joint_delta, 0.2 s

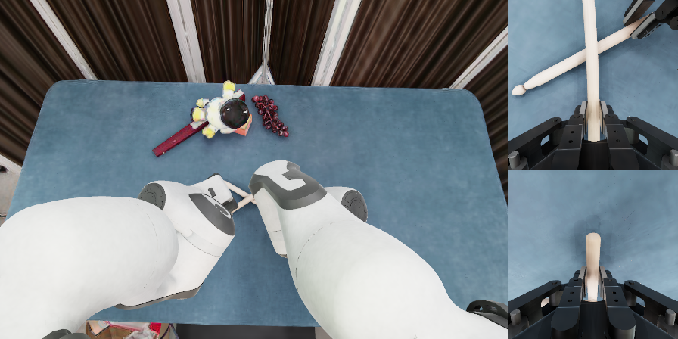R joints 41 18 -15 -141 91 162 13, 452 -56 37, 21 38 -90, -88 47 -1, 14. L joints -7 17 -20 -144 -81 174 66, 437 74 36, 21 -31 -93, -83 -56 0, 14. Camera 227 -4 870, 38 1 -93, 7 -100 2

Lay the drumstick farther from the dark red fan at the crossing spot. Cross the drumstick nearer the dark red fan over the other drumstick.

R499516500510504498497486 L506499494500499501505486
